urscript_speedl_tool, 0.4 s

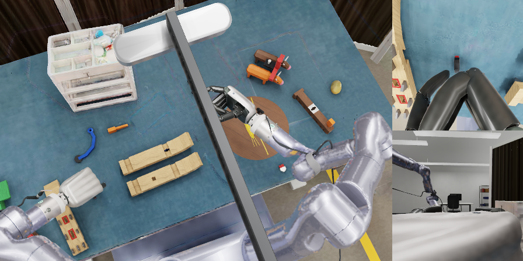R 23 1027 453, -88 -39 -27, -29 0 96, 52, tips -16 92 122, -32 130 144, -31 74 86, -43 74 67, -58 71 57. L -310 1222 268, 7 99 -11, 83 0 56, 22, tips 19 97 115, 44 112 140, 34 77 77, 47 83 63, 62 81 51. Camera 1262, 0 94 35, 100 0 0

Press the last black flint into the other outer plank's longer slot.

speedl(in_tool([0.000, 0.000, 0.000, 0.00, 0.00, 0.00]), a=5) # right
rq_move(102) # right
set_thumb([0.000, 0.000, 0.000]) # right
set_index([0.000, 0.000, 0.000]) # right
set_middle([0.000, 0.000, 0.000]) # right
set_ring([0.000, 0.000, 0.000]) # right
set_little([0.000, 0.000, 0.000]) # right
speedl(in_tool([-0.002, -0.004, 0.001, -0.10, -0.06, -0.32]), a=5) # left
rq_move(175) # left
set_thumb([0.001, -0.001, 0.003]) # left
set_index([0.000, 0.003, 0.001]) # left
set_middle([0.000, 0.000, 0.000]) # left
set_ring([0.000, 0.000, 0.000]) # left
set_little([0.000, 0.000, 0.000]) # left
